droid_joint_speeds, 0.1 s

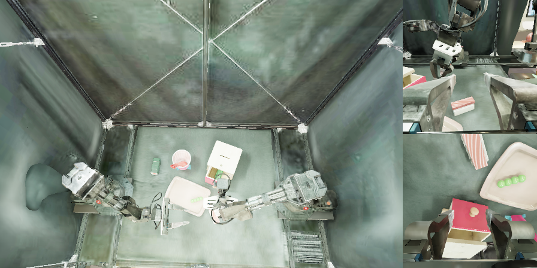R joints 16 13 11 -25 72 115, -20 -72 120, 41 5 -91, -1 100 4, 49. L joints -33 2 59 -37 -67 17, -112 67 199, 1 -100 -1, -100 -1 -1, 40. Camera -221 -1 1237, 44 1 -90, 3 -100 0

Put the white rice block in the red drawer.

[0.43, 0.22, 0.05, -0.30, -0.04, 0.23, 0.00, 0.00, 0.00, 0.00, 0.00, 0.00, 0.00, 0.21]
